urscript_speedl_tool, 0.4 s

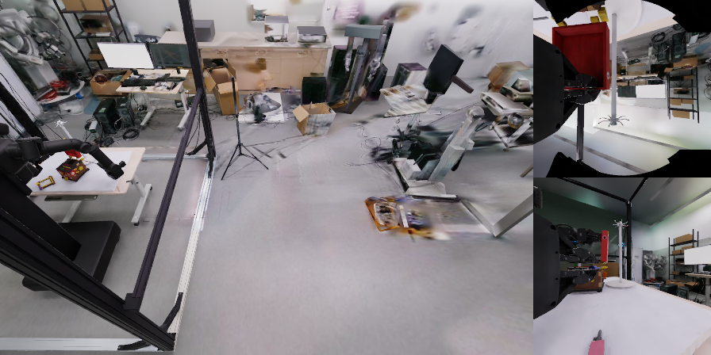R -1463 1592 1591, -86 0 52, 0 100 0, 14. L -1744 1409 1685, 27 4 96, 1 -100 4, 6. Camera 1713, 0 74 67, 100 0 0

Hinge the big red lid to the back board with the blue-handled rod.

speedl(in_tool([0.000, 0.000, 0.000, 0.00, 0.00, 0.00]), a=5) # right
rq_move(255) # right
speedl(in_tool([-0.005, -0.020, 0.015, 0.00, 0.00, 0.01]), a=5) # left
rq_move(255) # left
